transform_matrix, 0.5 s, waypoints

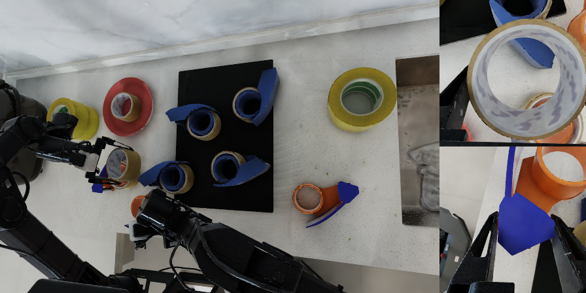R 163 182 93, -11 73 -67, 99 13 -1, 46. L 320 292 129, -24 -63 -74, -95 32 3, 90. Camera 277 -211 719, 12 34 -93, -3 -94 -34
right matrix: -0.081 0.991 -0.109 0.163 0.667 0.135 0.733 0.182 0.741 -0.013 -0.671 0.093; gripper: 0.046
left matrix: -0.219 -0.946 -0.240 0.320 -0.708 0.323 -0.628 0.292 0.672 0.032 -0.740 0.129; gripper: 0.090

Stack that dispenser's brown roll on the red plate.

right matrix: 0.164 0.967 0.194 0.236 0.623 -0.255 0.739 0.110 0.764 0.000 -0.645 0.167; gripper: 0.000
left matrix: 0.149 -0.985 0.092 0.422 -0.782 -0.174 -0.598 0.330 0.605 0.017 -0.796 0.115; gripper: 0.050
